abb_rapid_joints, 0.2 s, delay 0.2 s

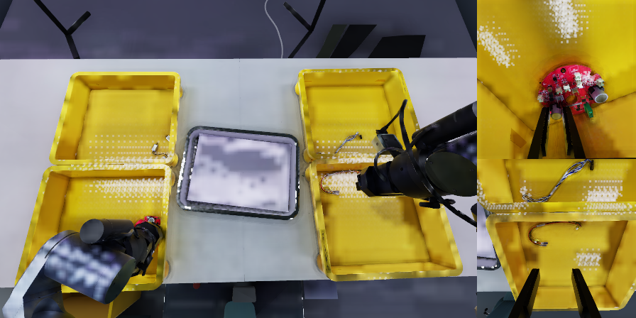R joints -13 -39 -4 -126 -40 109 -67, 236 -312 119, 0 -1 -100, 3 -100 1, 45. L joints 18 27 -11 -134 14 86 5, 91 253 22, 0 0 -100, 89 -45 0, 15. Camera 153 25 619, 29 -2 -96, 0 -100 2
T_ROB_R: MoveAbsJ [-13.1,-38.9,-3.6,-125.8,-39.9,108.8,-67.3], vmax, fine, tool0;
T_ROB_R: g_MoveTo 45.4;
T_ROB_L: MoveAbsJ [18.1,27.4,-11.4,-133.9,14.3,86.4,5.3], vmax, fine, tool0;
T_ROB_L: g_MoveTo 15.5;

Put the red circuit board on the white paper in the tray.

T_ROB_L: MoveAbsJ [17.6,28.3,-9.5,-138.4,16.1,91.3,4.7], vmax, fine, tool0;
T_ROB_L: g_MoveTo 0.0;
